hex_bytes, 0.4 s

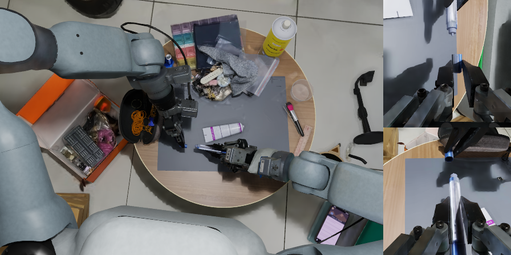R 48 997 109, -78 57 26, 18 -19 96, 13. L -25 982 121, 28 75 -60, -3 -62 -78, 12. Camera 1064, 0 99 17, 100 0 0

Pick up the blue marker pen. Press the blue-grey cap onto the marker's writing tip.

7FB8128037FF7ED7EBFFF8157F67EE7D67E37F1FFF
